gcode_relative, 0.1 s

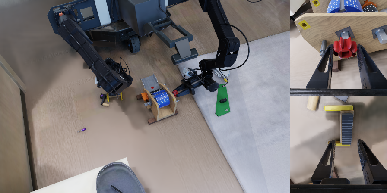R 112 -219 68, -5 -15 -99, -96 27 1, 36. L 280 68 100, 7 -99 -16, -89 1 -45, 33. Camera 806 -337 1129, -47 20 -86, 39 92 0

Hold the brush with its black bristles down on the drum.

T1 G91 G1 X0.0 Y0.0 Z0.0 A0.0 B0.0 C0.0 S37.2
T2 G91 G1 X-0.3 Y-1.6 Z-0.5 A0.0 B0.0 C0.0 S22.7
